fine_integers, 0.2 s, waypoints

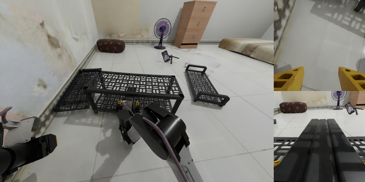R 469 24 91, 99 -11 -2, -11 -99 -1, 93. L 189 330 177, 53 21 -82, 36 -93 0, 47. Camera 59 -2 547, 76 -5 -65, -4 -100 3
46933,2440,9062,21940,-1368,21476,9333,18894,32996,17716,-28472,-5367,-8951,4677

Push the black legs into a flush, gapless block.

42680,2812,10200,21878,-1543,21341,9356,18916,33000,17697,-28479,-5395,-8941,4632
